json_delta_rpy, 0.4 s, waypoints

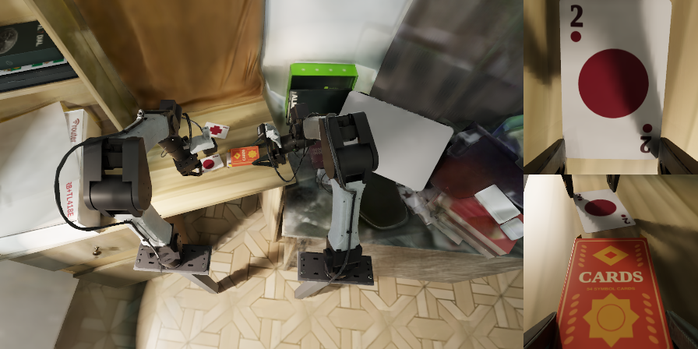R 331 18 48, -16 90 -41, 99 16 -4, 62. L 278 204 43, 5 -26 -96, -87 -48 8, 55. Camera -153 -23 848, 46 2 -89, 6 -100 1

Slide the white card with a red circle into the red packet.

{"right": {"grip": 0.41}, "left": {"position": {"x": 11.6, "y": -11.4, "z": 6.3}, "rotation": {"roll": -2.1, "pitch": -2.1, "yaw": -2.6}, "grip": 0.51}}
